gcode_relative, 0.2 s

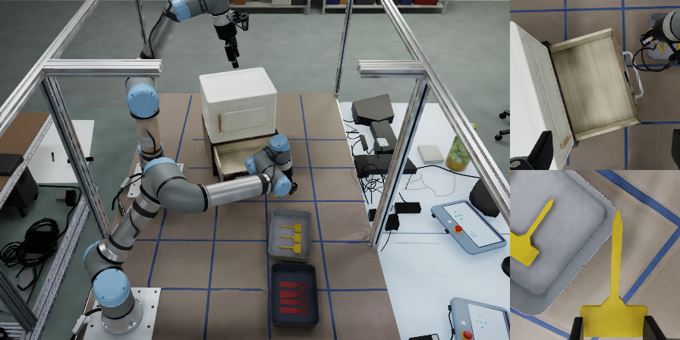R 646 168 152, 18 14 -97, -54 84 2, 47. L 426 336 692, 26 0 -97, -1 -100 0, 87. Camera 496 -1158 1490, 0 74 -68, 100 0 0

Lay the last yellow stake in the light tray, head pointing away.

T1 G91 G1 X11.0 Y-34.2 Z-27.9 A0.1 B-1.2 C-8.6 S6.4
T2 G91 G1 X0.0 Y0.0 Z0.0 A0.0 B0.0 C0.0 S87.8
